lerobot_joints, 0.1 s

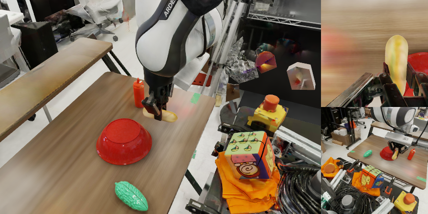R joints 14 24 -18 -131 11 153 -14, 527 -53 91, -1 -3 -100, -3 100 -3, 28. Camera 275 431 570, 35 -68 -64, -89 -46 0
{"j1.pos": 13.7, "j2.pos": 24.2, "j3.pos": -17.6, "j4.pos": -130.6, "j5.pos": 10.8, "j6.pos": 153.5, "j7.pos": -14.4, "grip.pos": 32}

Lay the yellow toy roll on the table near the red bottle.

{"j1.pos": 8.1, "j2.pos": 22.6, "j3.pos": -16.5, "j4.pos": -131.4, "j5.pos": 13.6, "j6.pos": 153.4, "j7.pos": -21.4, "grip.pos": 0}
